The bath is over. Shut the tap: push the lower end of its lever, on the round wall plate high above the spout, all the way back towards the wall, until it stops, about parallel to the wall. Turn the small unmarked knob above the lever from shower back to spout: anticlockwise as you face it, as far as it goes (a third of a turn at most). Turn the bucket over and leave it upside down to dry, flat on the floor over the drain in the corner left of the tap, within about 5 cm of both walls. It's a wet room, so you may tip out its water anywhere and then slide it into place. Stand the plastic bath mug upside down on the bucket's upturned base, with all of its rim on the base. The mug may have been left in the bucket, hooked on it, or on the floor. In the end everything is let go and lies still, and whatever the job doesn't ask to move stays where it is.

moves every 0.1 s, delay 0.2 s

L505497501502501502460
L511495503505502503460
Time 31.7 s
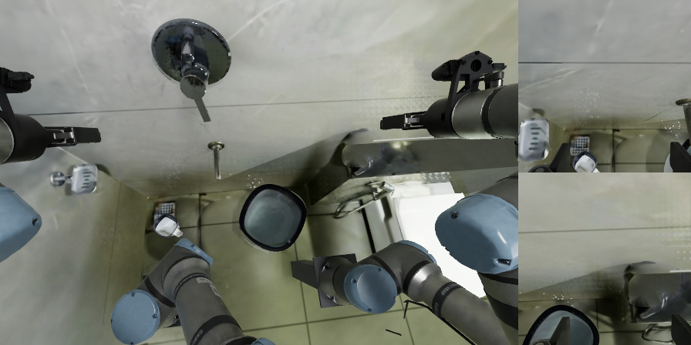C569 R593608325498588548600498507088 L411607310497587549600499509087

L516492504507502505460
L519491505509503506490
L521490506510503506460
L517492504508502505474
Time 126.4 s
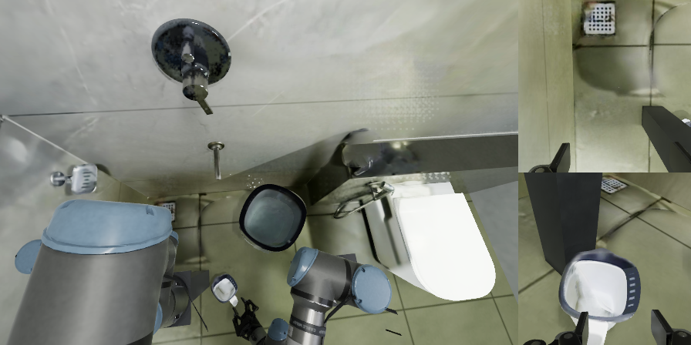C569 R491812193451566557566485574058 L383716250500600500600501509087

R500478510498495491500
R500482508498496493500
R500482509499495493500
R499481509499495493500
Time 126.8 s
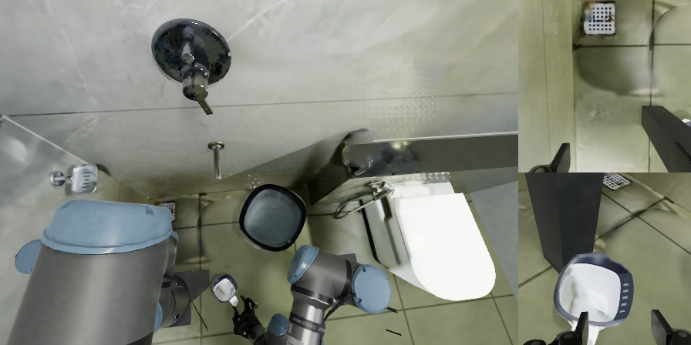C569 R491807196454571554561481577058 L383716250500600500600501509087

R499480510499495492500
R499479510499495491500
R500478510499495491500
R500478510498494491500
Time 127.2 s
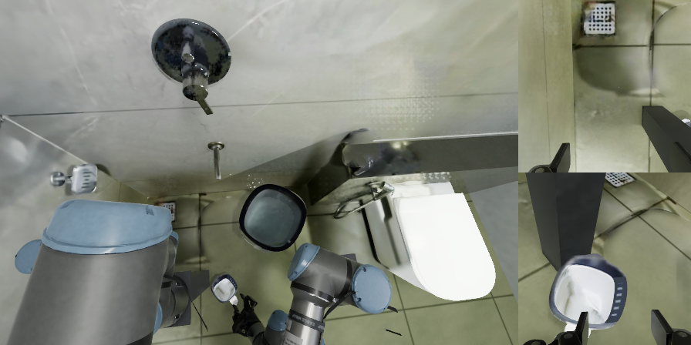C569 R491803198456574551557478579058 L383716250500600500600501509087

R500482508498495493500
R500482509498495493500
R500481509499495493500
R499480510499495492500
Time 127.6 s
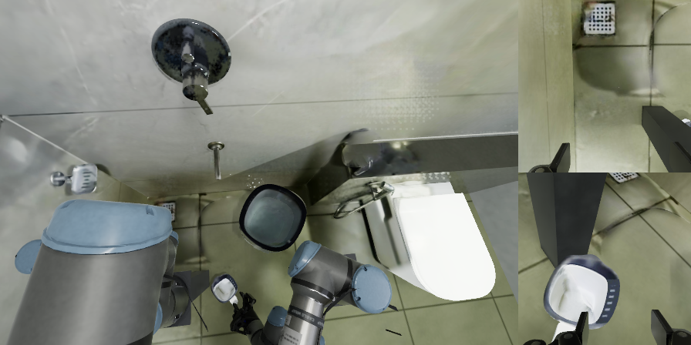C569 R491798201459577549551475582058 L383716250500600500600501509087

R499479510499495491500
R499478510499495491500
R500478510498495491500
R500481508499496493500
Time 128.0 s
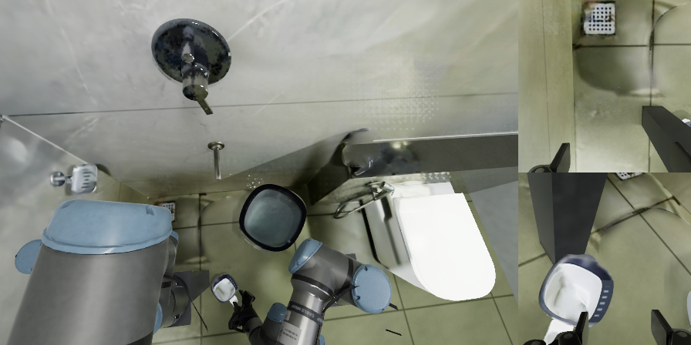C569 R491793203463580547546473584058 L383716250500600500600501509087

R500482509499495493500
R500482510499495493500
R500481511499495492500
R500480512499495492500
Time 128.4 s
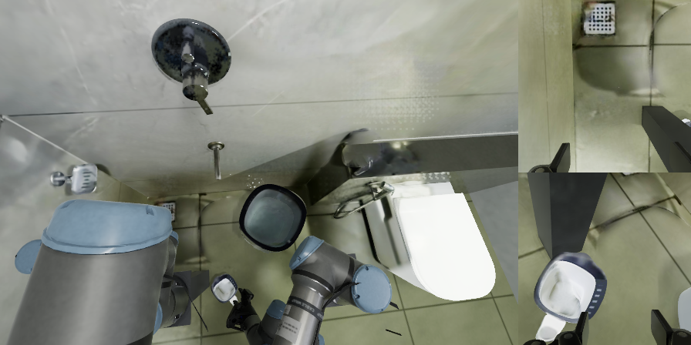C569 R491789206466583544541470586058 L383716250500600500600501509087

R500479513499495492500
R501479513499495491500
R501481511499495493500
R501482512499496493500
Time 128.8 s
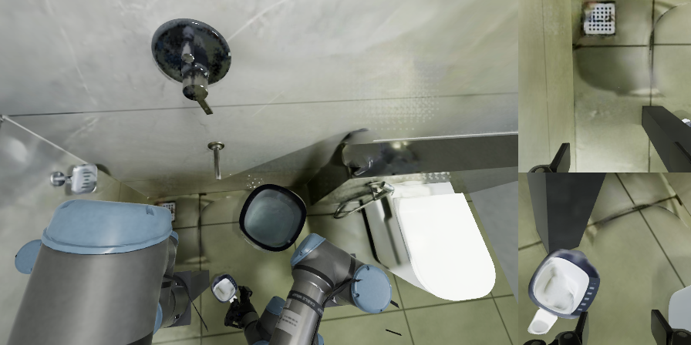C569 R492784209470585543535468588058 L383716250500600500600501509087

R501482513499496493500
R501482514499496492500
R502482515499495492500
R502482516500495492500
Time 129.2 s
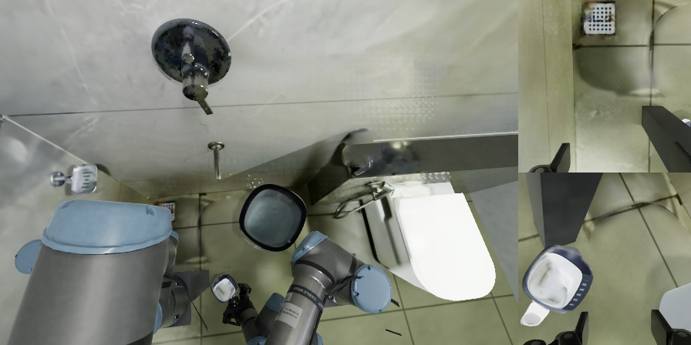C569 R492780212474587541530467590058 L383716250500600500600501509087

R502481516500495492500
R502482516500495492500
R502482517500495492500
R503483518500496492500
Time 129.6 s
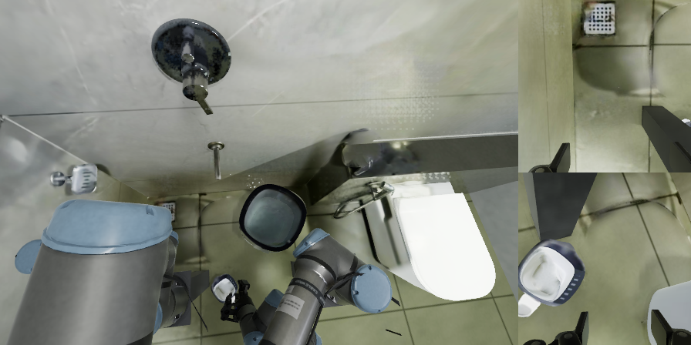C569 R492776216478589540524465591058 L383716250500600500600501509087

R503483518500496492500
R503484519501496492500
R503484519501496492500
R503484519501496492500
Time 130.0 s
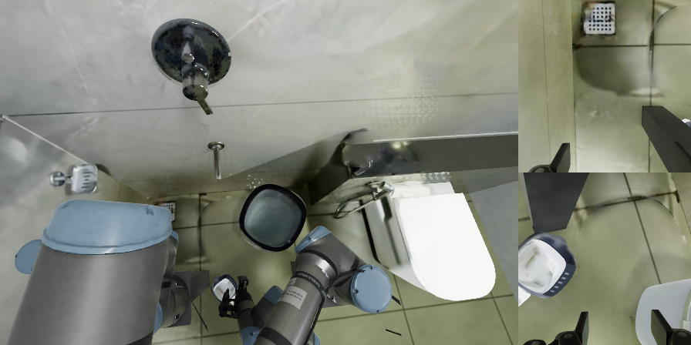C569 R493772220483590539518464591058 L383716250500600500600501509087

R504484519501496493500
R503486517500496493500
R504486518500496494500
R504487518501496494500
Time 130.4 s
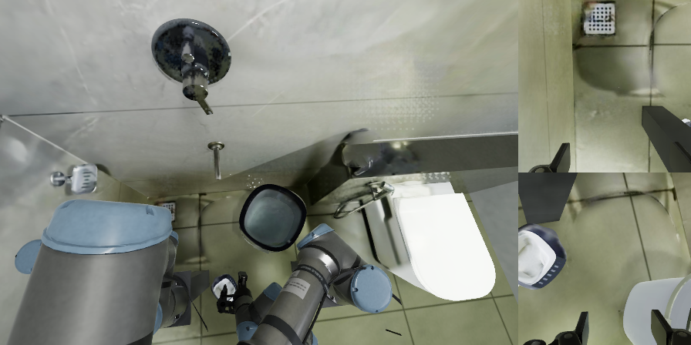C569 R494769225488591540513462592058 L383716250500600500600501509087

R504487519501496494500
R504487520501497493500
R504487521501497493500
R504487521501497493500
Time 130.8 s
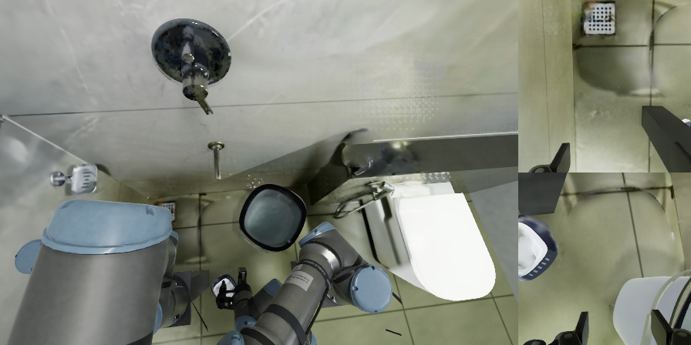C569 R495766229491591540508461592058 L383716250500600500600501509087

R504487521501496493500
R504487520501496494500
R504488520501496494500
R504489521501496494500
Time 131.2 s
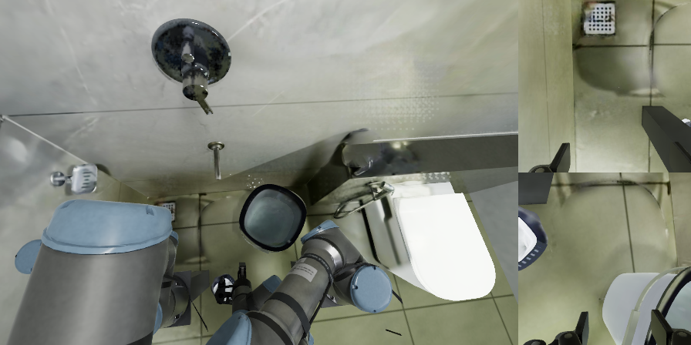C569 R496763234496591540503460591058 L383716250500600500600501509087

R505490522501496494500
R505490522500496494500
R505491522500496494500
R504491522500495494500
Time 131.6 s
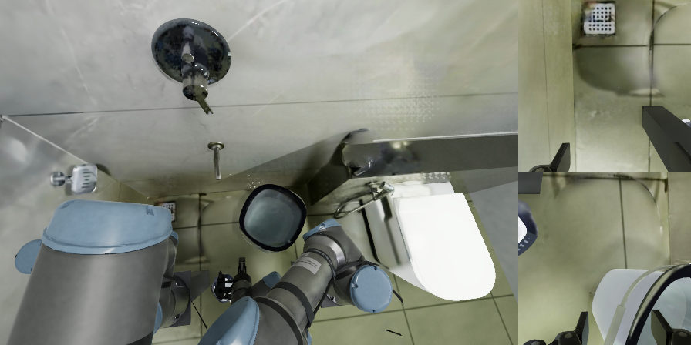C569 R497760239499591541497459591058 L383716250500600500600501509087

R504491523500495494500
R504491521500495494500
R504492522500495495500
R504493522499495495500
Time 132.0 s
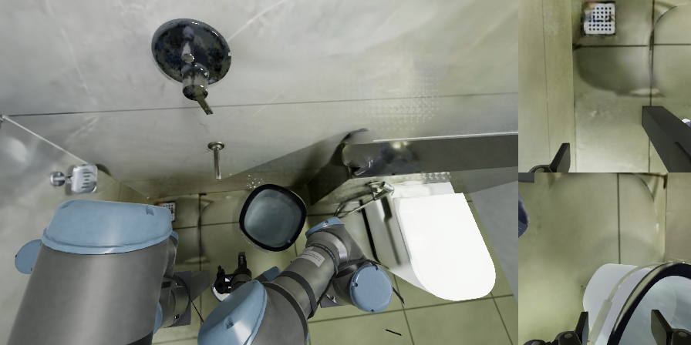C569 R498758245502591541492459591058 L383716250500600500600501509087

R504495523499494495500
R503495524499494495500
R503496524498493495500
R503496524498493495500
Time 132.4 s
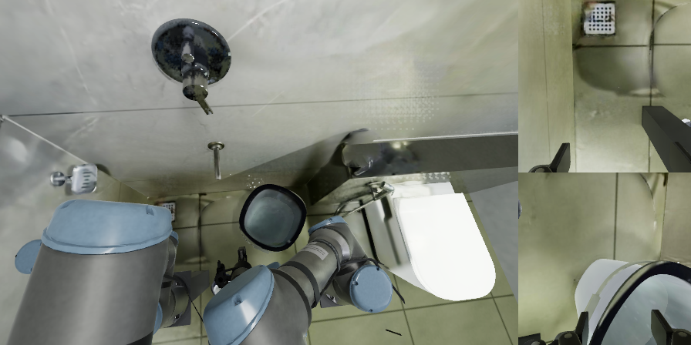C569 R500757250504591541486460591058 L383716250500600500600501509087

R503496524498493495500
R503497521498494496500
R503498521498494496500
R502500521497493497500
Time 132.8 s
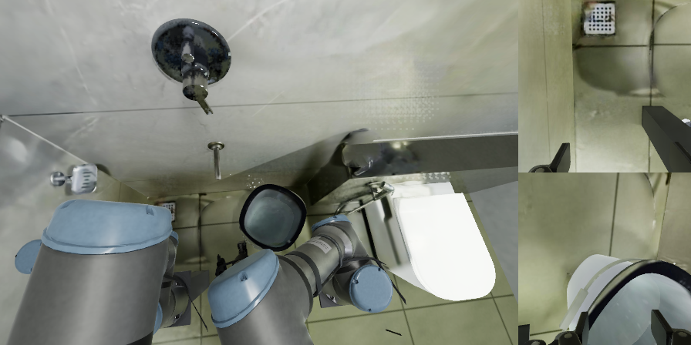C569 R500756256506592540479462590058 L383716250500600500600501509087

R502502522496492497500
R502503523496492497500
R503504524495492496500
R503504524495492496500
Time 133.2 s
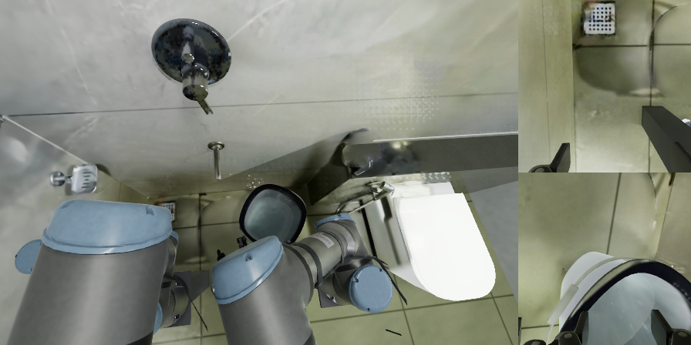C569 R501756260506592538473465590058 L383716250500600500600501509087

R502504520496493497500
R502505520496492498500
R502506520495492498500
R501507520494491498500
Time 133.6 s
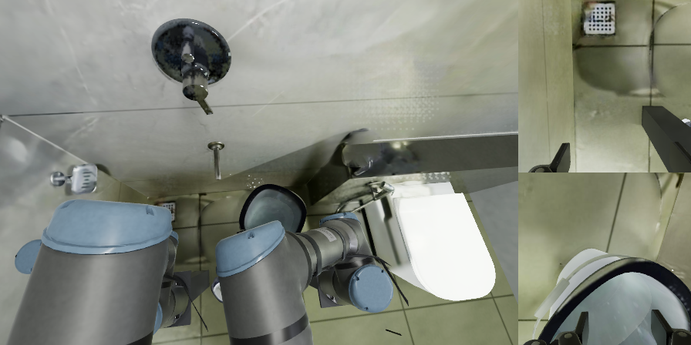C569 R502757266507594535466470589058 L383716250500600500600501509087

R501508521494491498500
R501509522494491498500
R501509520494492498500
R501509521494491498500
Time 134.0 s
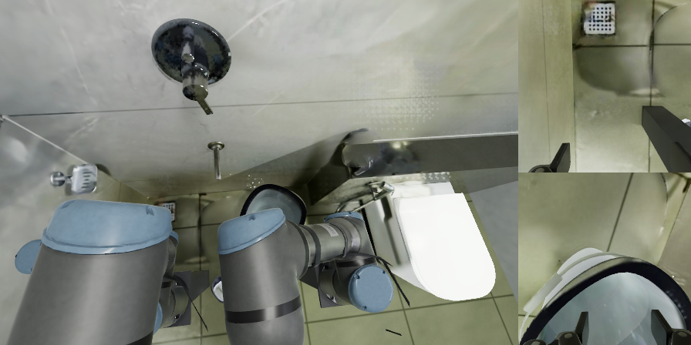C569 R502759271506595531459474587059 L383716250500600500600501509087

R501509521494491498500
R502509522494491498500
R502509522494491498500
R502509522493491498500
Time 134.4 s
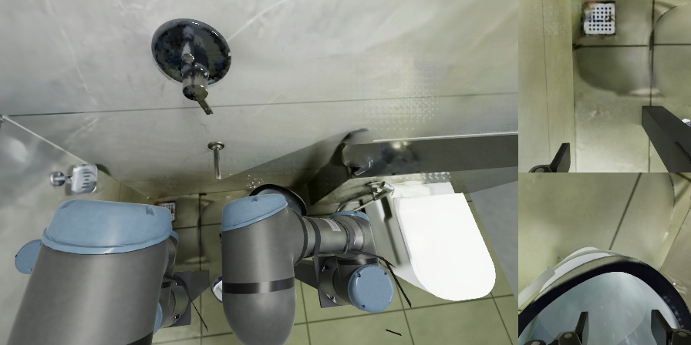C569 R503761276506596526452480585059 L383716250500600500600501509087

R501508520494491498500
R501508520494491498500
R501509521494491498500
R501509521494491498500
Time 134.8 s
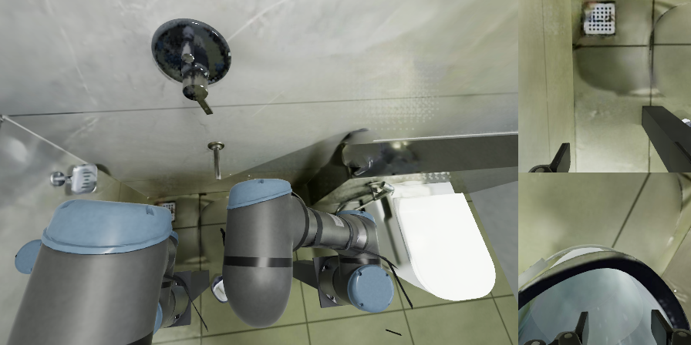C569 R503763281505598521445485582059 L383716250500600500600501509087

R502509522493491498500
R502509522493491498500
R502509521494491498500
R502509521494491498500
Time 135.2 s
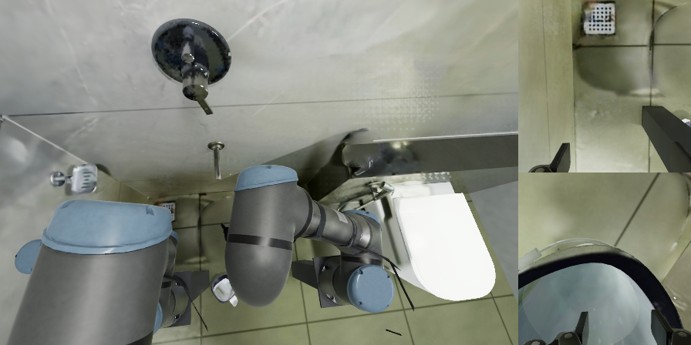C569 R503765286506598517439490579059 L383716250500600500600501509087

R502509521494491498500
R502509521494491498500
R502509522493491498500
R502509522493491498500
